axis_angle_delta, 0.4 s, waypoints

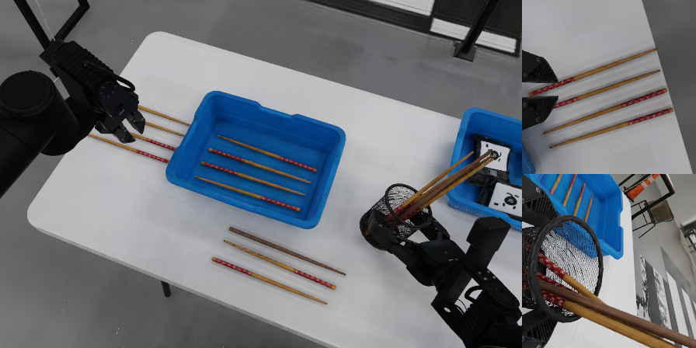R 515 -55 94, 64 66 -41, 55 -75 -36, 86. L 475 474 98, 19 8 -98, 94 -29 16, 17. Camera 136 43 835, 42 18 -89, 40 -92 0

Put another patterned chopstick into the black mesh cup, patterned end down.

right position: 0.0 0.0 0.0; rotation: 0.20 -0.98 -0.03 0.1; gripper: 4.5
left position: -0.2 6.8 -2.9; rotation: -0.27 0.45 0.85 21.2; gripper: 1.7
